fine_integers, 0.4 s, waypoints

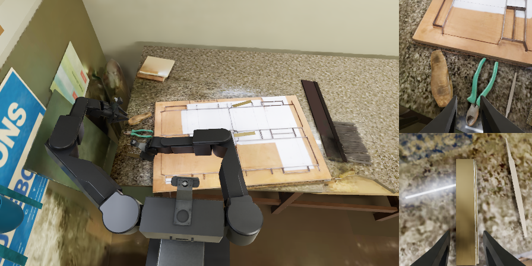R 371 257 23, 8 51 -86, 99 -14 1, 38. L 538 368 138, 27 -66 -70, -93 -37 -1, 27. Camera -184 -46 1088, 56 1 -83, 5 -100 2
37130,25713,2295,-20620,-17985,-5826,3807,53783,36807,13782,21195,-14391,8928,2664

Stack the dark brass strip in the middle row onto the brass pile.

37432,24962,6644,-20530,-18068,-5843,2538,53772,36793,13789,21194,-14390,8936,2824
